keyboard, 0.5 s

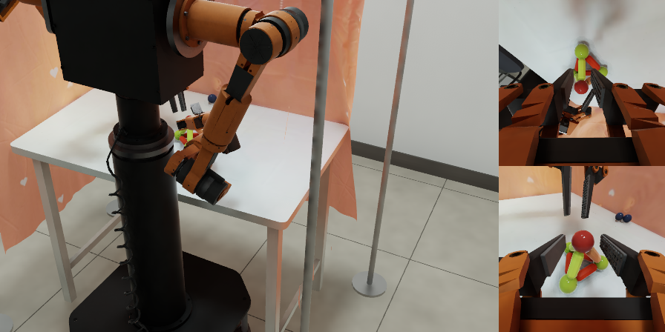R -188 967 1731, -35 46 82, 90 -8 43, 53. L -229 949 1787, 23 82 -53, 73 22 65, 27. Camera 1056, 0 55 84, 100 0 0

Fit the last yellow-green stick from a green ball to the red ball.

R> d24 r65 s54 z2
